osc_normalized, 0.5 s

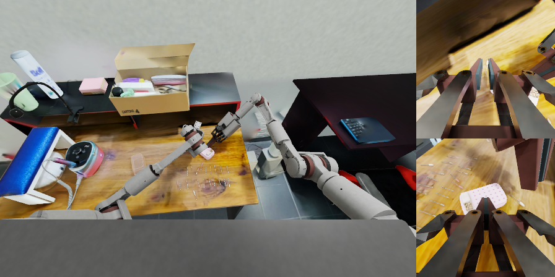R 584 -13 43, -31 63 -71, 90 44 0, 0. L 629 48 72, 57 -5 -82, -31 -94 -16, 11. Base. Head 0 55. Camera 114 -3 765, 58 -1 -82, 0 -100 1

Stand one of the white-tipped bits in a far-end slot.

[0.000, 0.000, 0.000, 0.000, 0.000, 0.000, 1.00, 0.059, -0.001, -0.081, 0.079, 0.447, -0.087, 0.69, 0.000, 0.000, 0.000, 0.000, 0.000]
